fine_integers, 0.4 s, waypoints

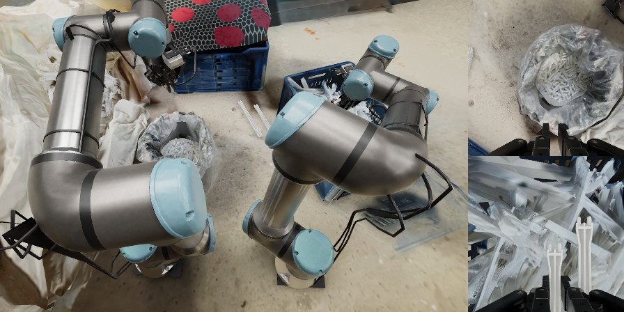R 529 -396 194, 8 4 -100, 39 -92 0, 16. L 458 216 353, 2 2 -100, -66 75 0, 14. Camera -156 -32 953, 52 3 -85, 7 -100 0
52926,-39591,19448,-30579,-6130,-1378,1631,45845,21574,35288,-11001,29144,172,1363

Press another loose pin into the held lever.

52909,-39486,19812,-30557,-6126,-1341,33,45845,21568,35261,-11025,29147,174,1409
